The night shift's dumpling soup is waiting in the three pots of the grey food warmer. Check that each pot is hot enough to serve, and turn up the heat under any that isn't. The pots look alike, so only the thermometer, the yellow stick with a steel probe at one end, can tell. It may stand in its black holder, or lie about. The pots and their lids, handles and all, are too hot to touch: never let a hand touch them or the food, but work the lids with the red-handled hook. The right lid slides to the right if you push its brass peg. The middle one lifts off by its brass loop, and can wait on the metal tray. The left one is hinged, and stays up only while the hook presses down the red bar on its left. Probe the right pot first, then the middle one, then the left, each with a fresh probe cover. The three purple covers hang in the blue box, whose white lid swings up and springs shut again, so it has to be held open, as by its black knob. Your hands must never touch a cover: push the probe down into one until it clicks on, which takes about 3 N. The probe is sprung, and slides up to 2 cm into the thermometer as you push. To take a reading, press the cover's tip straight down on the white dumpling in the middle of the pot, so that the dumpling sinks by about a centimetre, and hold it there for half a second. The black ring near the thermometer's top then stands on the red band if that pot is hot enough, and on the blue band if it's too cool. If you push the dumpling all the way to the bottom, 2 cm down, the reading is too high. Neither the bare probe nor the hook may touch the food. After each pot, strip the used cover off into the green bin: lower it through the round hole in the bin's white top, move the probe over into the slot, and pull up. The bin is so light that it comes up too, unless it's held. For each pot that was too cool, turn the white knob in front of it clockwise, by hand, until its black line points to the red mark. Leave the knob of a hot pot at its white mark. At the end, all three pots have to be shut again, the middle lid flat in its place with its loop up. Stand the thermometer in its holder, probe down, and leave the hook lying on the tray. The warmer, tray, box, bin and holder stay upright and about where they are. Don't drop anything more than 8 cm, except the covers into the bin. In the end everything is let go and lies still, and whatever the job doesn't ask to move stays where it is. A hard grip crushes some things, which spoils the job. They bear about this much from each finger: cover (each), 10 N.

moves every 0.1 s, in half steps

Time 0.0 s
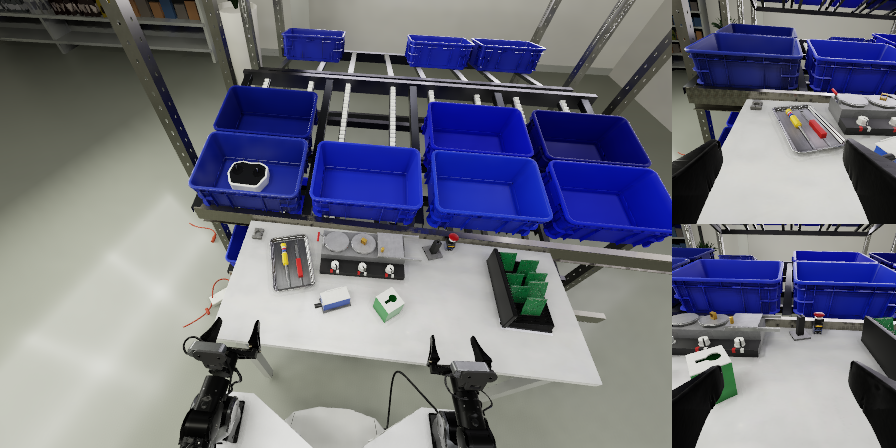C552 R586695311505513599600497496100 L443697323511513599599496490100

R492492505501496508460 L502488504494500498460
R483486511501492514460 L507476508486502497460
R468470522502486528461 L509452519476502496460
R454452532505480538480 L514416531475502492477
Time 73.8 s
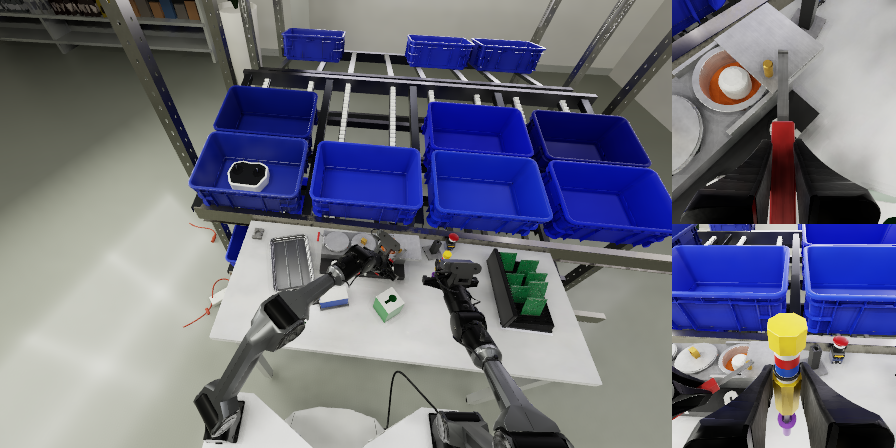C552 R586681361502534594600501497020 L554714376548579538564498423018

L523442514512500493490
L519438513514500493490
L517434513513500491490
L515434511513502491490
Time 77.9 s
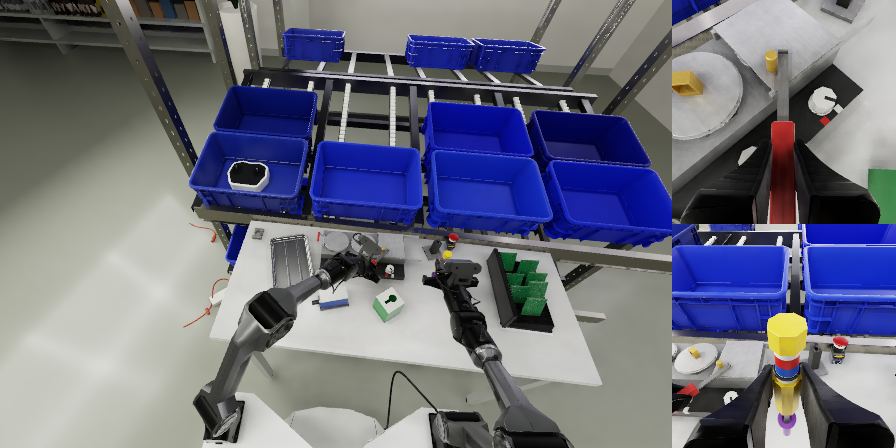C552 R586681361502534594600501497020 L541722379546577545569501428018

L481496513
L486486497500498500490
L487476483500500500490
L490468471500504500490
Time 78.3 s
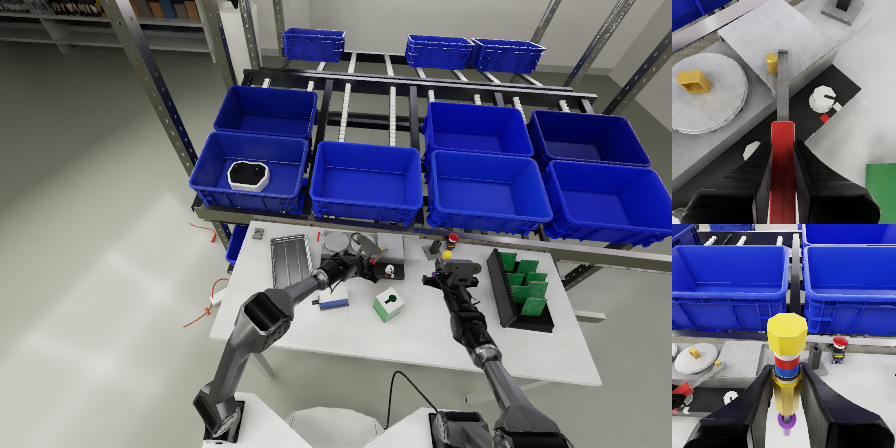C552 R586681361502534594600501497020 L539719378546576546570501428018

L491466465
L480478471
L466492480
L442508500494496504490
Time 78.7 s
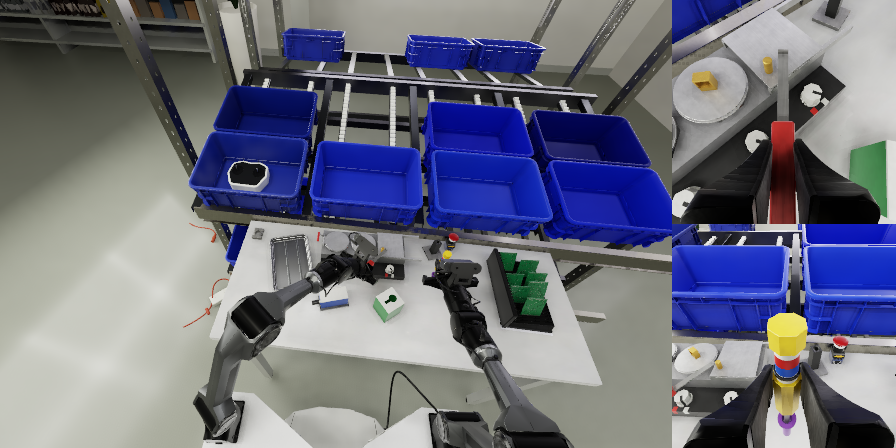C552 R586681361502534594600501497020 L536713374547575546569502427018

L427516517496492504490
L420518526496490502490
L418518528496490502490
L422518526496490502490
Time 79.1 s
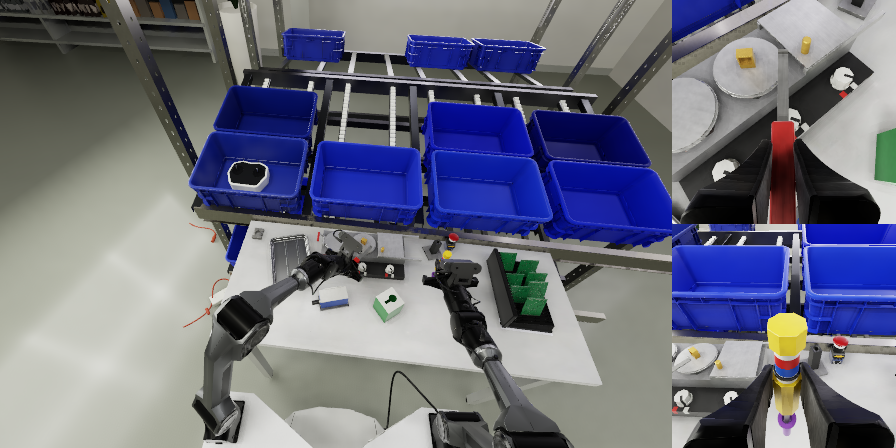C552 R586681361502534594600501497020 L523714377544576548572502431018

L433520521496490502490
L453520516496492500490
L473532516496496500490
L487540515
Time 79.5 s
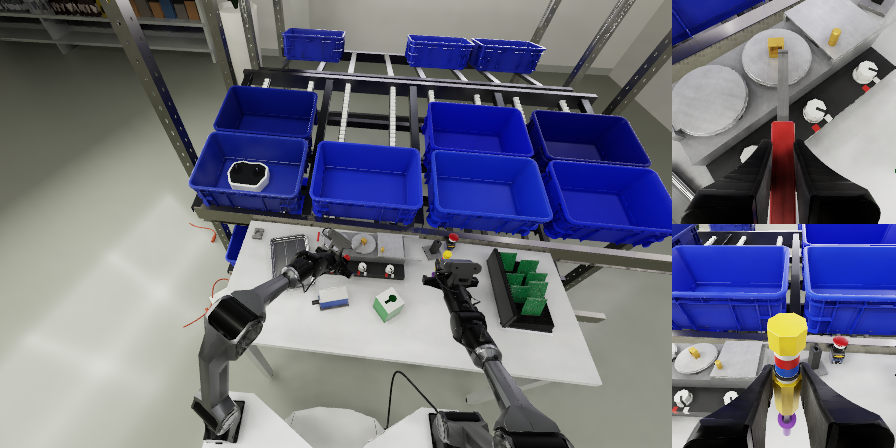C552 R586681361502534594600501497020 L517714380543576549574502433018

L493544515
L495546508494498502490
L494540504492496503490
L494534502494496502490
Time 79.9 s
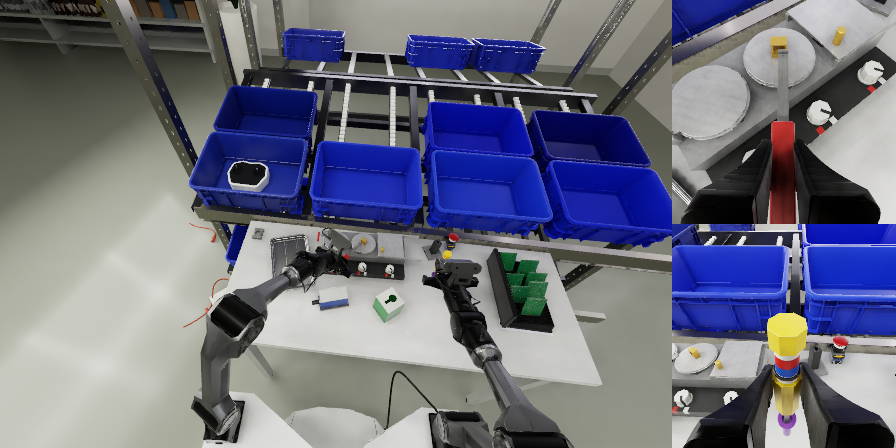C552 R586681361502534594600501497020 L517716381543575550574502433018

L494530502494498502490
L494530500494498502490
L494532500494498502490
L496526500494498502490
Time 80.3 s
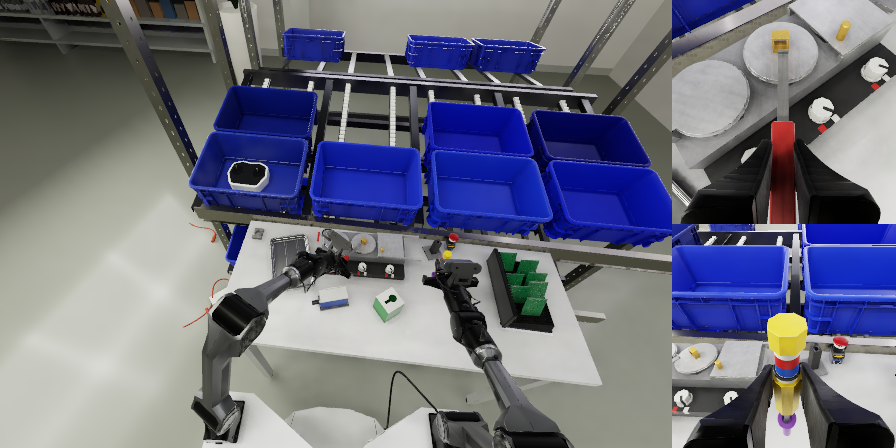C552 R586681361502534594600501497020 L516718381542576549575502433018

L496516500
L498508502
L502502504
L507500508
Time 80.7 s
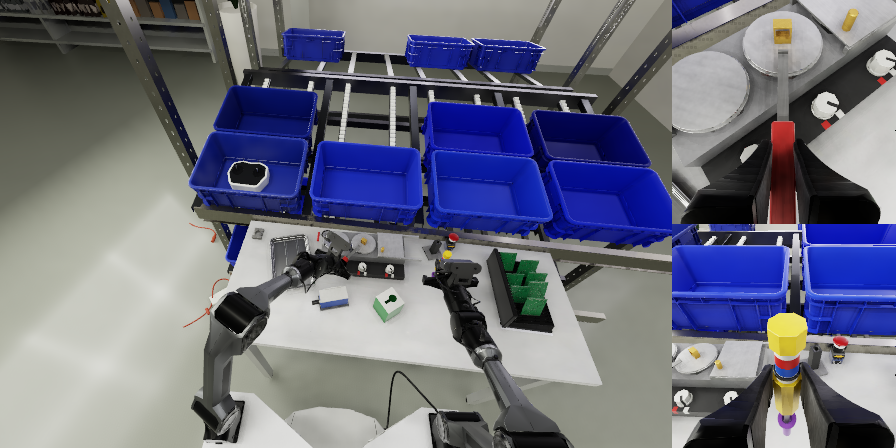C552 R586681361502534594600501497020 L516720381541577548575501434018

L511496511
L513496513
L513496511
L511496509
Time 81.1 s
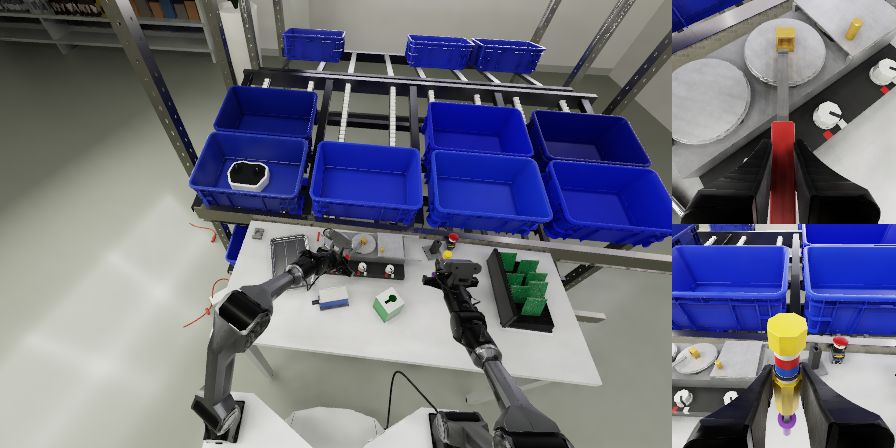C552 R586681361502534594600501497020 L518720384542577549576501435018

L511496507
L508496503
L506494500
L504494498
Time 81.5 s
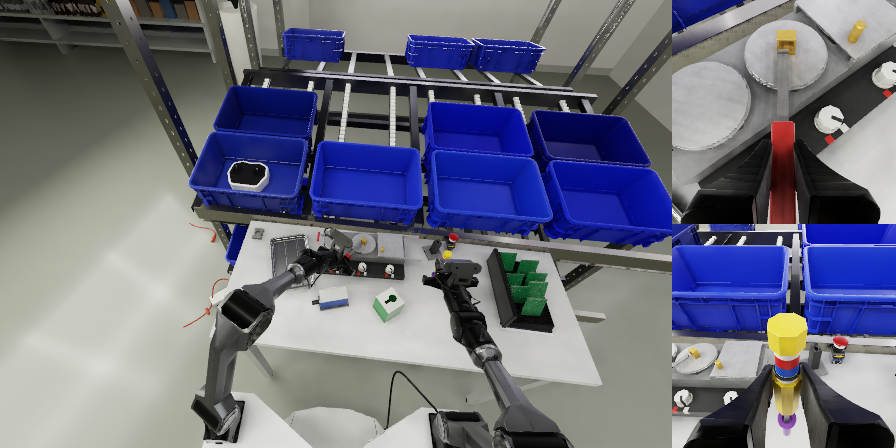C552 R586681361502534594600501497020 L518721385541577549576501435018

L504494498
L504494498
L504494498
L504494498
L504496498
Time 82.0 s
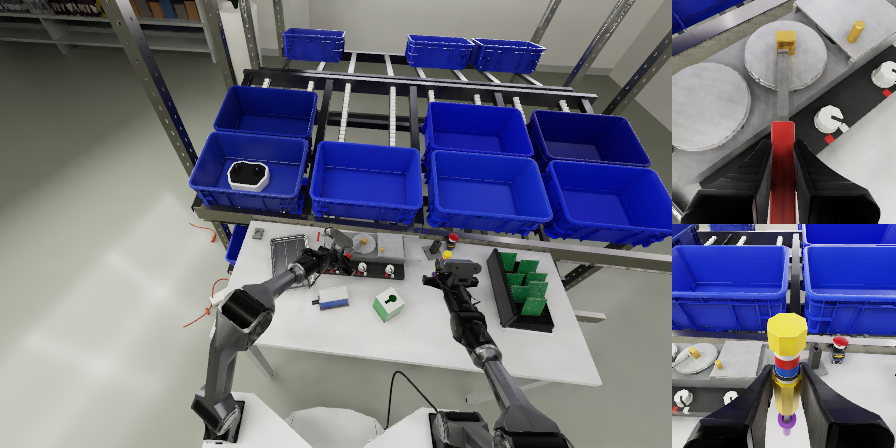C552 R586681361502534594600501497020 L518720385541577548575501434018

L504496498
L502498498
L502498500
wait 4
R491498509500496500490 L502498502
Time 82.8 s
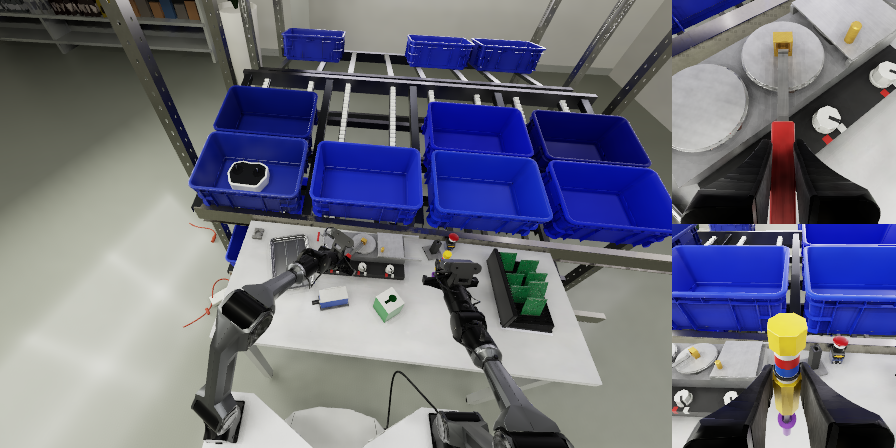C552 R586681361502534594600501497020 L519720385541577548575501434018

R481498517500494500490 L506498504
R462498533500490500490 L513498509500498498490
R445496542500484498490 L517500515
R435494549502482498490 L520504521
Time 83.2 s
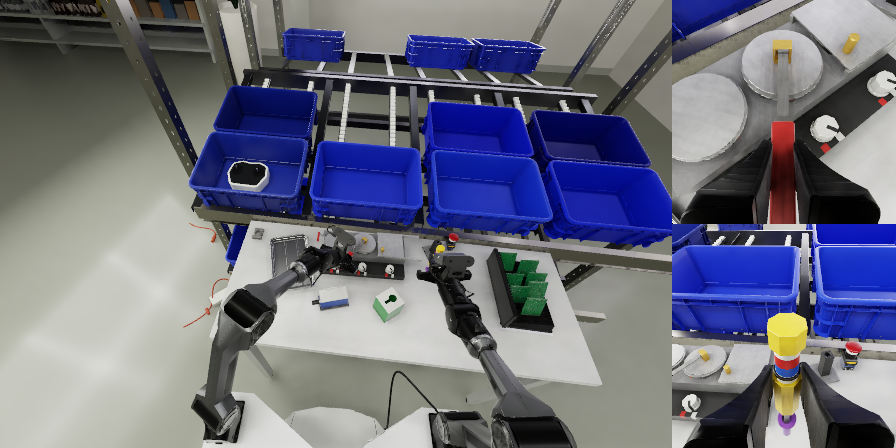C552 R581681366497535594600501502020 L521719386541577548576501434018

R436492551502482500490 L522502524
R436490551504484500490 L518496521
R435488549504484500490 L513492515
R435484549506484498490 L504482506
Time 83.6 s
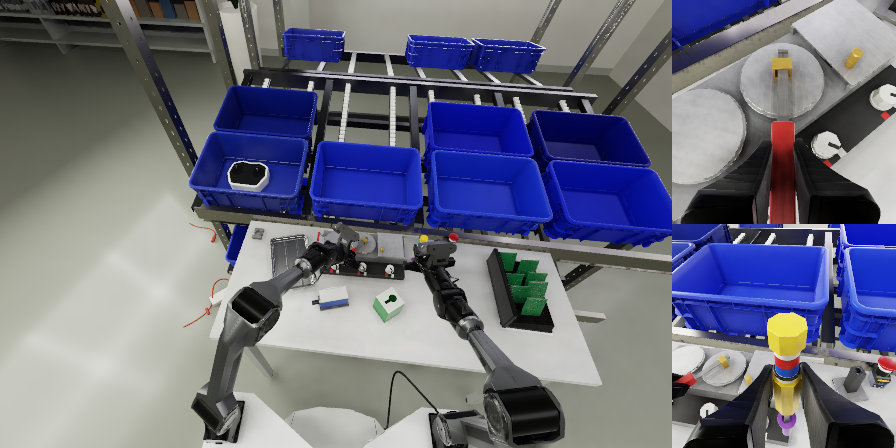C552 R570681375489535593599501511020 L524719390541577549576501435018

R435480549506486500490 L502474502
R435478549506486500490 L500458500
R435478547506486500490 L500442500
R437478545506486502490 L486432497504496498490
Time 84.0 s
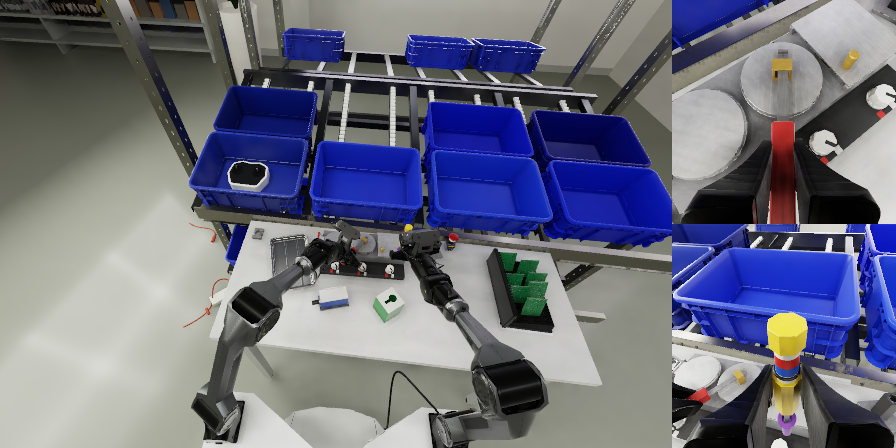C552 R560681385482534592598501518020 L523716389540579546576500435018

R435478543506488502490 L474424496504494498490
R435474543506488500490 L451442494504490498490
R435470543506488498490 L431466491504486498490
R437468543506488502490 L417488490502482498490
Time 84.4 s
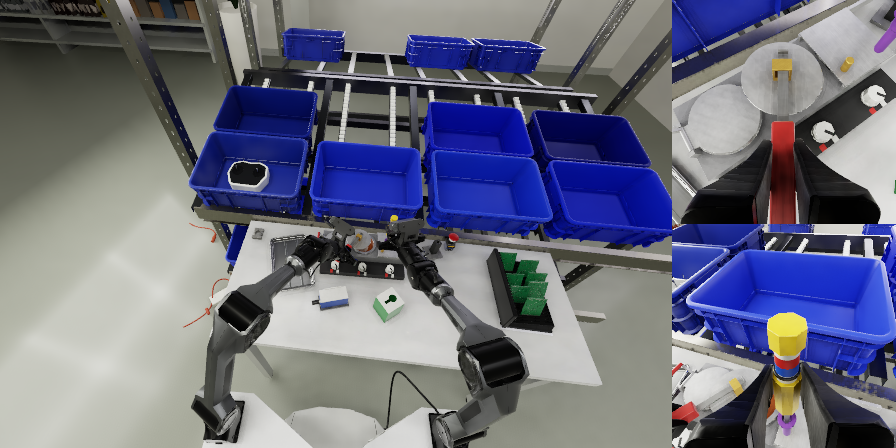C552 R551681394477534591597501524020 L517709386538579548579500438018

R437464541506488502490 L415494492504480498490
R437468541506490502490 L417490496506480498490
R439468539506490500490 L421486496508482497490
R458468523508492499490 L446486500506488498490
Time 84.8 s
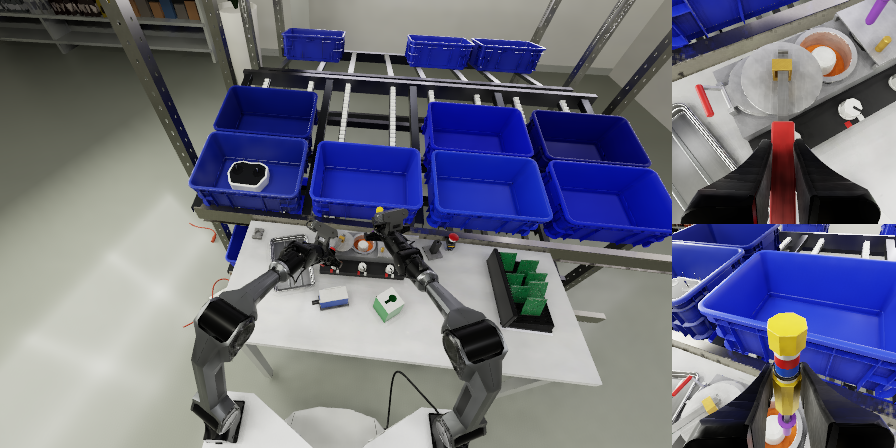C552 R541682402472534590596501529020 L503709383532579552585500447018

R469478514506494502490 L464490505506492498490
R475484510506496502490 L481492507506494498490
R477484510506496500490 L484496507506494498490
R477478508508496499490 L484496507504496498490
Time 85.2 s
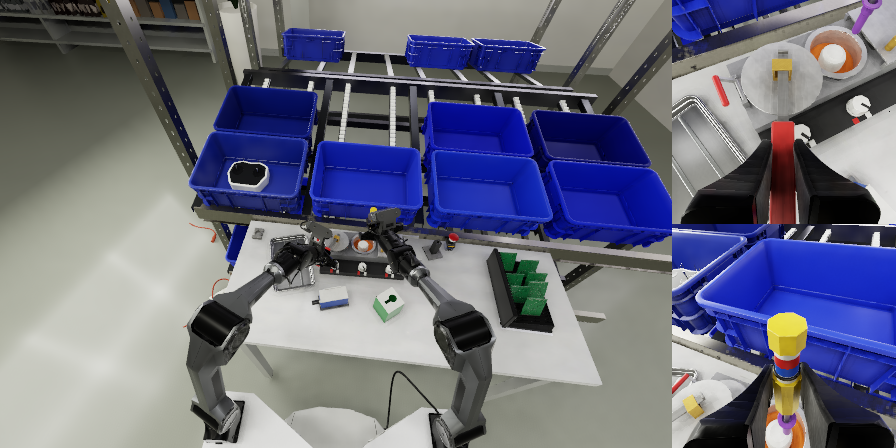C552 R538688406471537588595501530020 L500708383531579553586500449018

R482468503508496501490 L486496507504496498490
R486464499510496503490 L489496509
R490460495510496503490 L494496506
R489460493510496503490 L495496508
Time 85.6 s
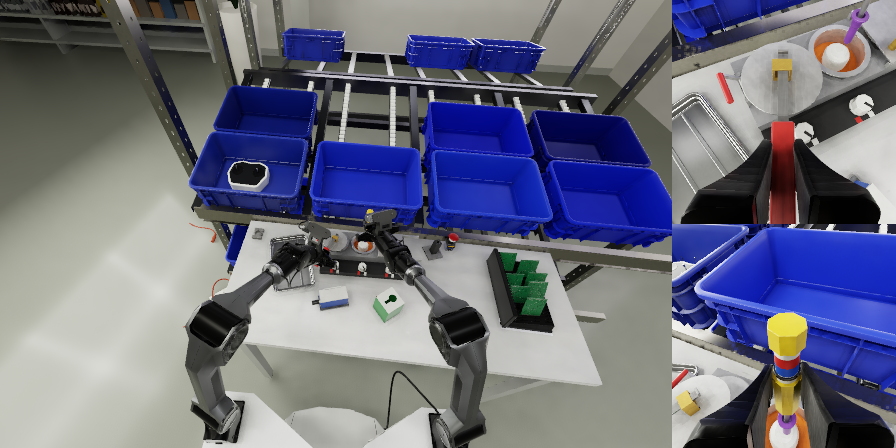C552 R536692407470539587595502531020 L499708383531579553587500450018

R492458495512498501490 L495496508
R494458494512498503490 L495496508
R493458492512498501490 L496496506
R493452492512498503490 L498496504
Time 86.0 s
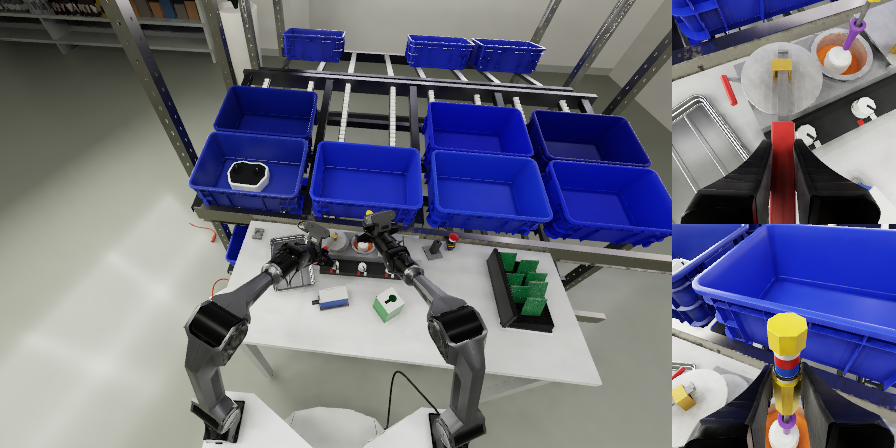C552 R536694407471539587595501531020 L499708384531578554587500450018

R493450490512498503490
R493448490512498503490
R493448490510498503490
R493448488510498503490
R495448488510498503490
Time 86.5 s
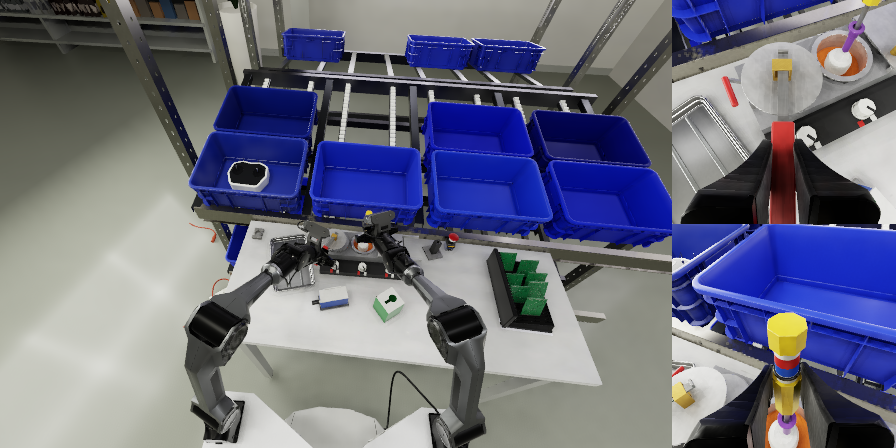C552 R536694407470538587595501532020 L499708384531578555587500451018

R497450490510498503490
R498456494508500503490
R498472496506500502490
R498490498
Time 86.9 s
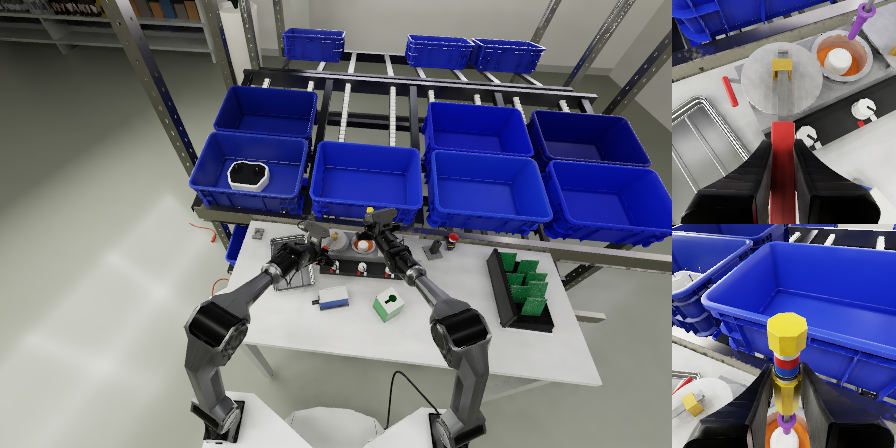C552 R536688407470534589595500532020 L499707384531578555587500451018

hold
hold
hold
hold
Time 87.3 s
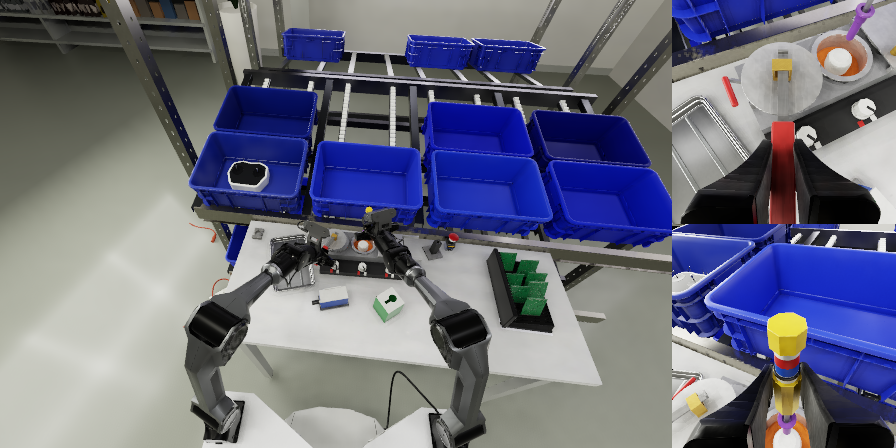C552 R535688406469534589595500533020 L499707384531578555587500451018

hold
hold
R500510500
R500518502
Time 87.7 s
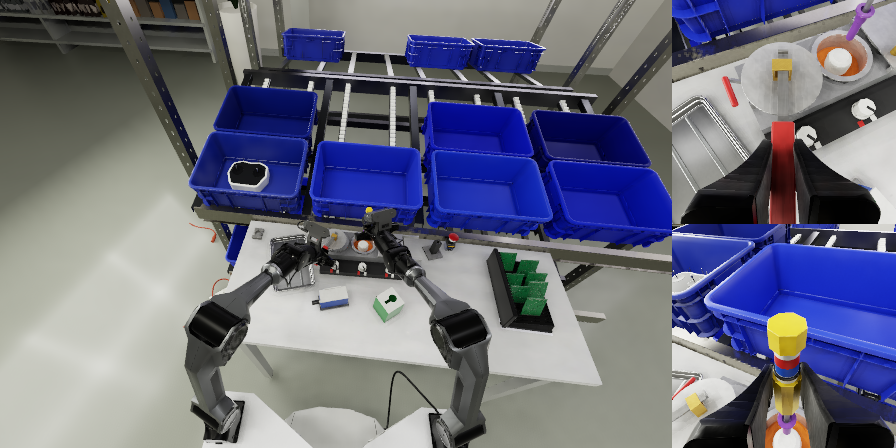C552 R535688406469534589595500532020 L499707384531578555587500451018

R500532502
R500544502
R500542502
R500544502
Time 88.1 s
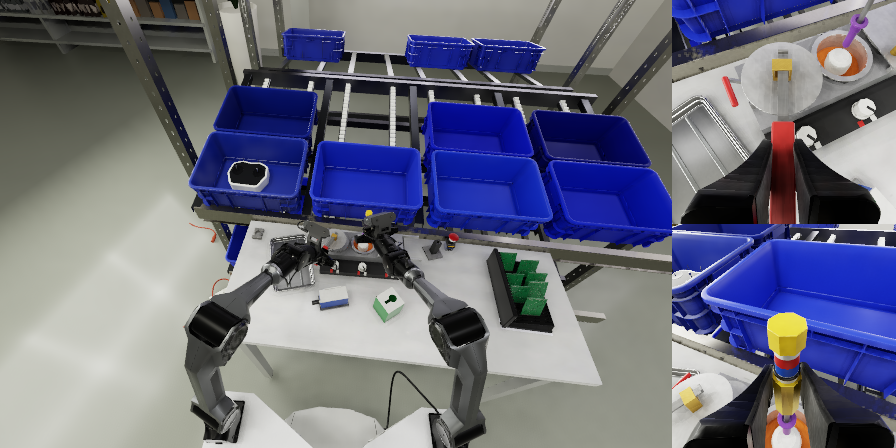C552 R535691406470533589595500532020 L499707384531578555587500451018

R500540502
R498538502
R498534502
R498532502
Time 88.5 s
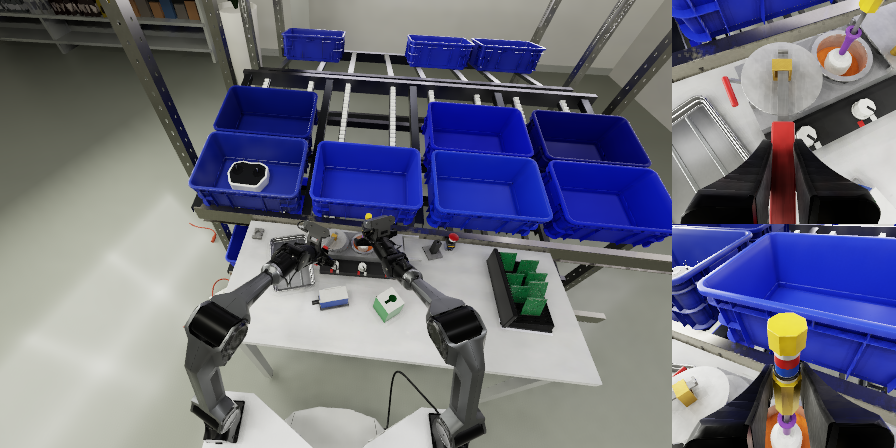C552 R535696406470533589595501532020 L499707384531578555587500451018

R498532502
R498532502
R498534500
R498530500
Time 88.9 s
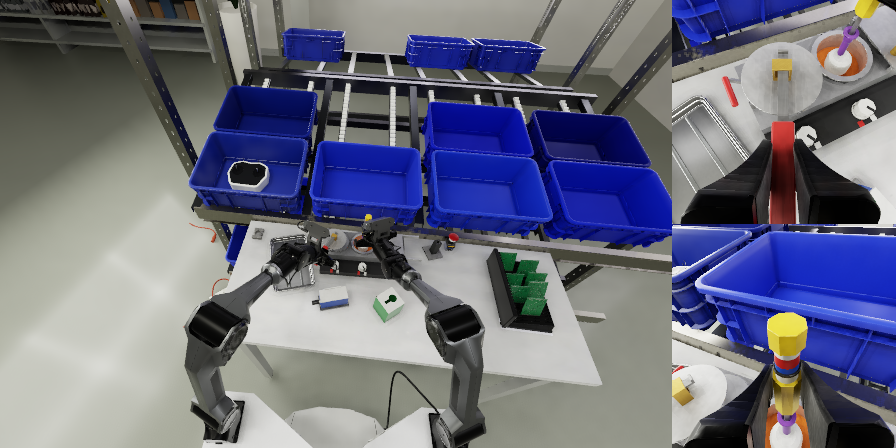C552 R535697406470532590595501532020 L499707384531578555587500451018

R498528500
R498526500494498498490
R498524498494498498490
R498524498494498498490
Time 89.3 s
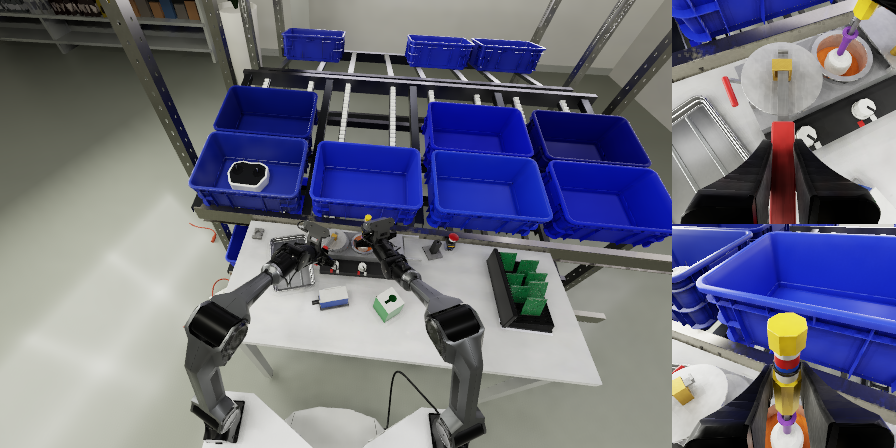C552 R535697406469532590595501532020 L499707384531578555587500451018

R500524500494498498490
R502522500
R502518500
R504510500
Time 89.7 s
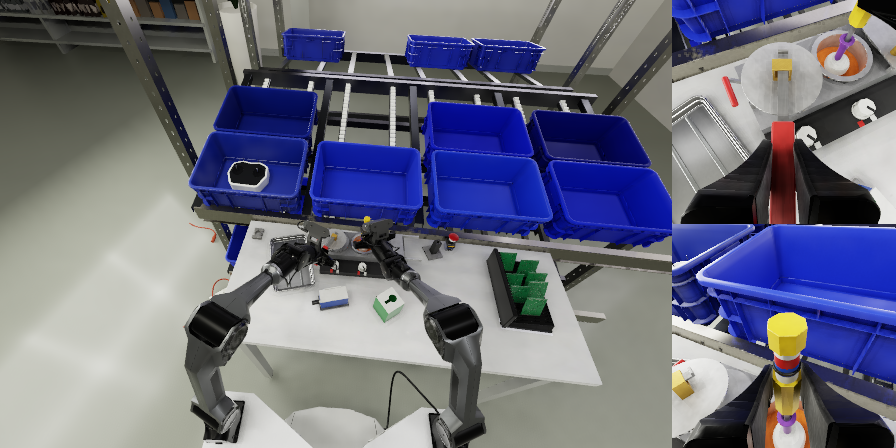C552 R534700406468533589594501533020 L499707384531578555587500451018

R504506500
R504504500
R504504500
R504504500
hold
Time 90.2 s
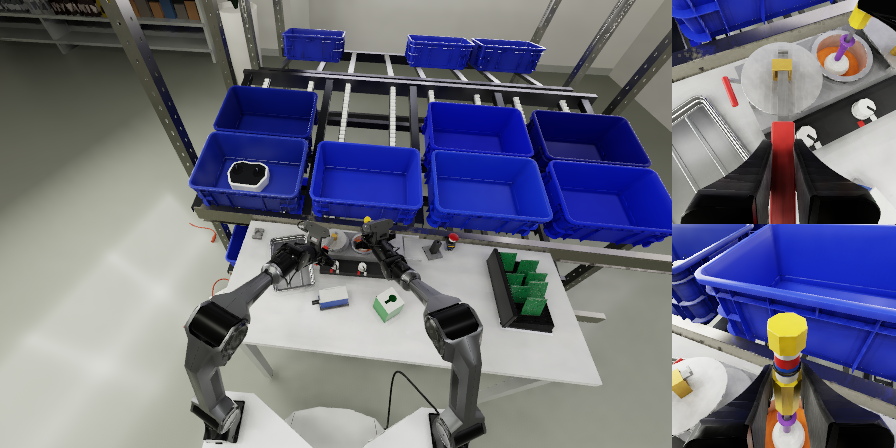C552 R535700406469534589594501533020 L499707384531578555587500451018

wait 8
R500496500
R500492500
R500468500
R500446500
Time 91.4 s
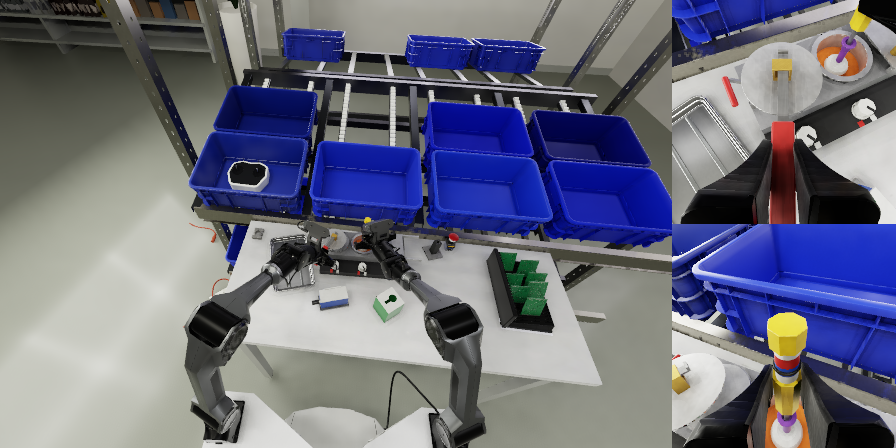C552 R535701406469536588594501533020 L499707384531578555587500451018

R498416500
R498390498
R498394498506500502490
R505408482506500502490 L516500505500506500490
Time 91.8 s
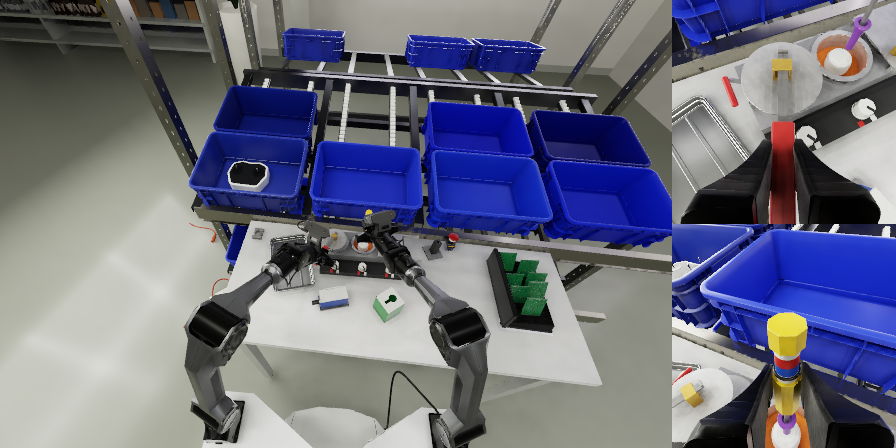C552 R535691406469538587594500533020 L499707384531578555587500450018

R510416467506500502490 L535500509502510500490
R516436449506500504490 L559500514502516500490
R519458434506500504490 L577502514500520500490
R521474428506500504490 L585506512498520500490
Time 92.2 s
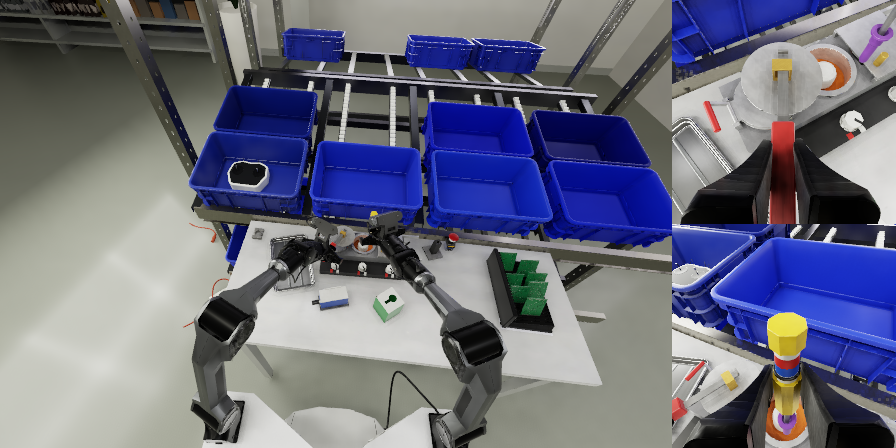C552 R538685397470539587594499533020 L507707387535576554583501444018

R521478428508500503490 L585506512498520500490
R521474430508500505490 L581512510498518500490
R521474432508500505490 L579520510498516500490
R521476432508500505490 L561520505496512500490
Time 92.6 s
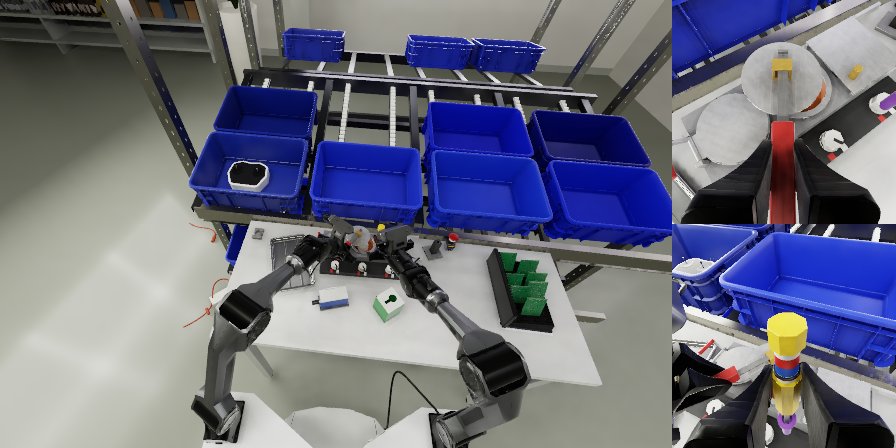C552 R543684384470539587594500533020 L519709390540577551577502437018

R519480434508500505490 L544520499496506500490
R519484434508500505490 L526508496
R519488434508500503490 L516498495
R519490434506500504490 L508492497
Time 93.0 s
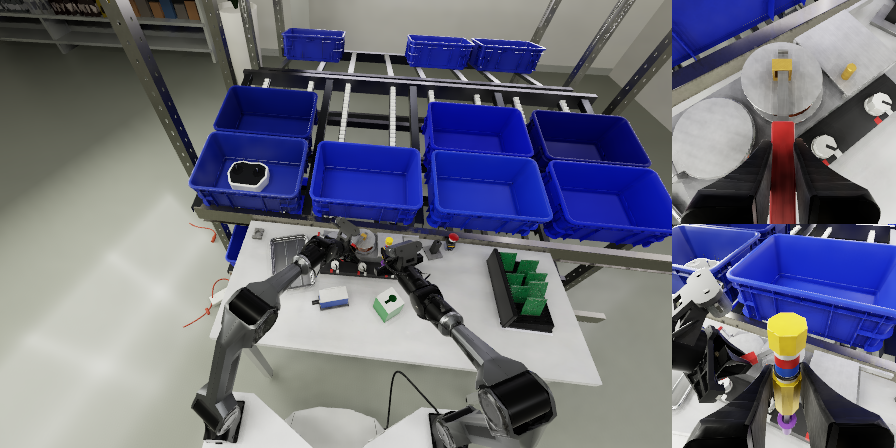C552 R547683371470538588594499533020 L523712390540578549576501435018

R521492436506502504490 L506490498
R519494436504502504490 L506490498
R519496436 L506490498
R518504441 L506492498
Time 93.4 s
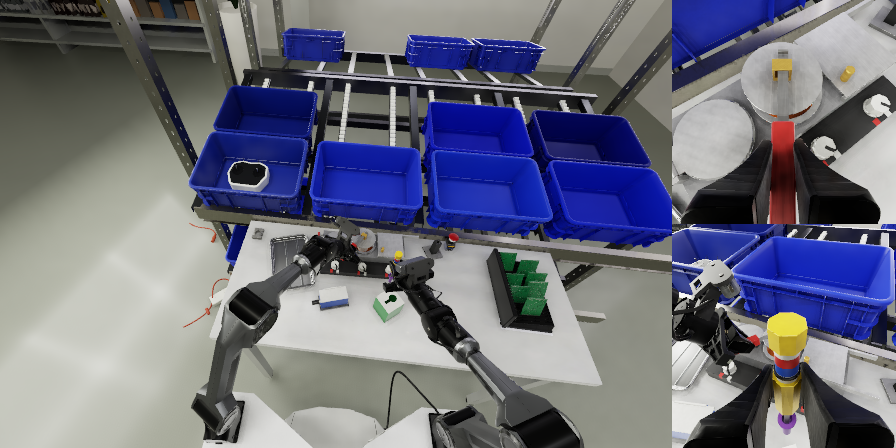C552 R551682360470536588595499532020 L523712390540577549576501435018

R512512449 L504496496
R507516465 L502498498
R502522480 L500504498
R499524490 L500508500
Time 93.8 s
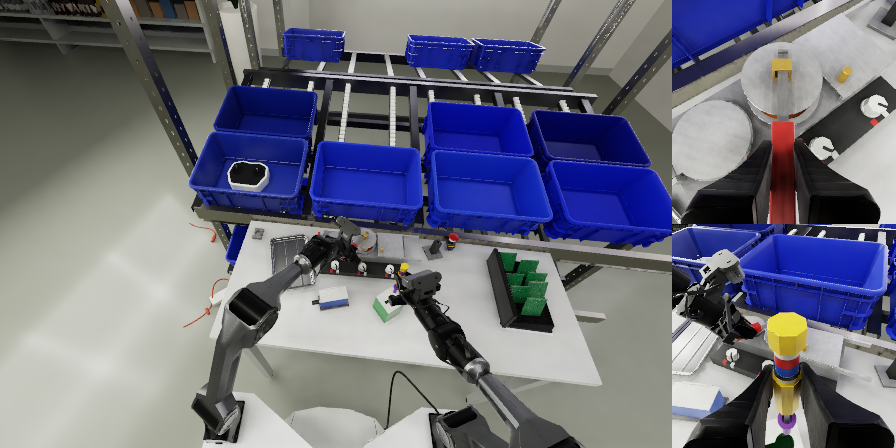C552 R554683352470536589595499532020 L524711390541577549576501435018

R498526494 L500510500
R496524498 L500512500
R494520500 L500514500
R494518502 L500516500
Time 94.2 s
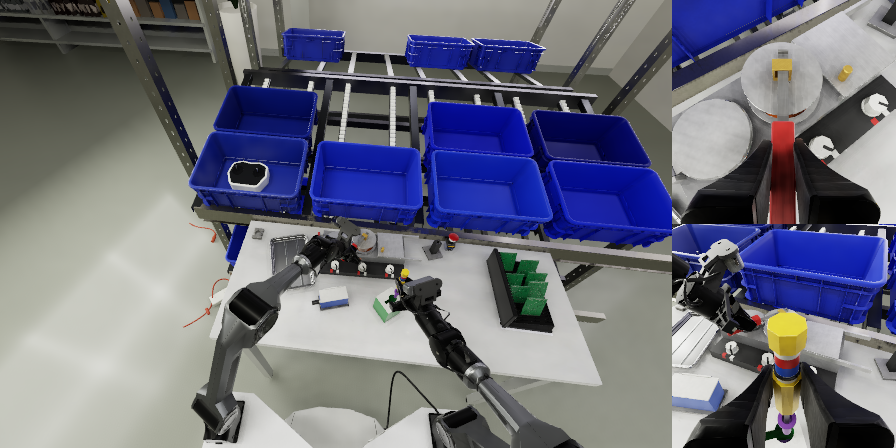C552 R555687349470536589595499532020 L523712390540578548576501435018

R492512505 L500520500
R492508507 L500524502
R493506509 L502522502
R491506511 L502516502
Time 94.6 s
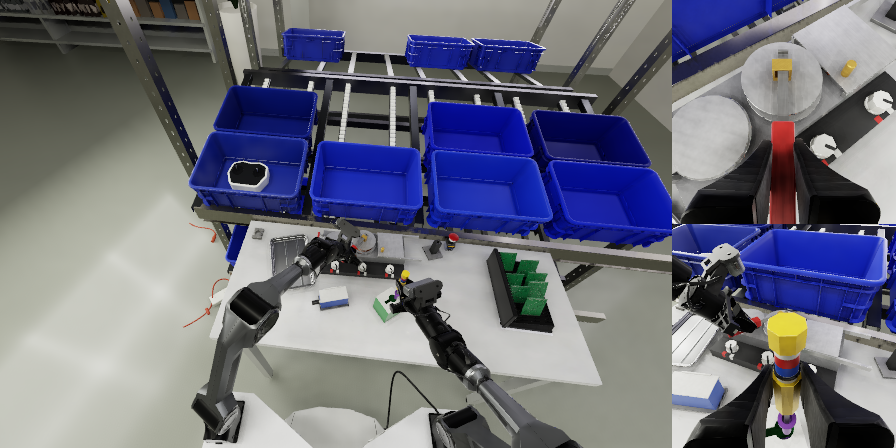C552 R555687348470535589595499532020 L523714390540578548576501435018

R491506511 L502510502
R491506511 L502506500
R493508511 L502506500
R495508508 L500506502
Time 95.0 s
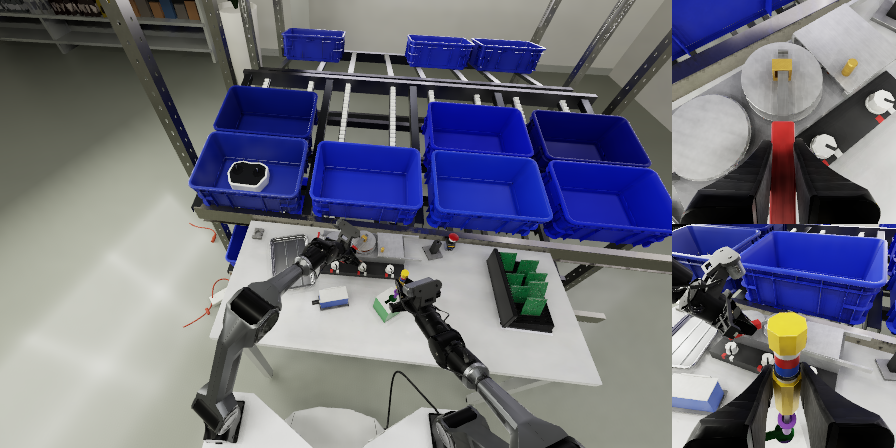C552 R555688349470535589595499532020 L523715390540578549576501435018

R496504504 L500506500
L500504500
R500496502
hold
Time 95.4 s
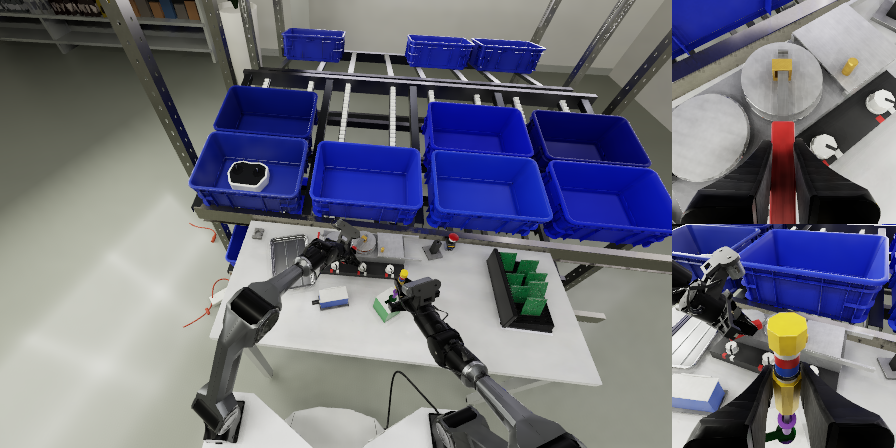C552 R555688350470535589595500532020 L524715390541577549576501435018

hold
hold
hold
L500504500
